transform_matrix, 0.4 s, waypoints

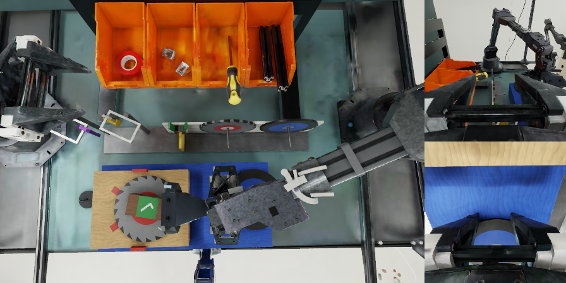R -191 -41 101, 1 0 -100, 100 0 1, 50. L -9 185 330, -4 -100 4, -100 4 3, 61. Camera -147 -6 682, 16 -2 -99, -2 -100 2
right matrix: 0.003 1.000 0.005 -0.191 1.000 -0.003 0.000 -0.041 0.000 0.005 -1.000 0.101; gripper: 0.050
left matrix: 0.029 -0.999 -0.040 -0.009 0.041 0.041 -0.998 0.185 0.999 0.027 0.042 0.330; gripper: 0.061

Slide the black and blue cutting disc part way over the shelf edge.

right matrix: 0.003 1.000 0.006 -0.191 1.000 -0.003 -0.008 -0.049 -0.008 0.006 -1.000 0.097
left matrix: 0.027 -0.999 -0.041 -0.009 0.041 0.042 -0.998 0.185 0.999 0.025 0.042 0.330
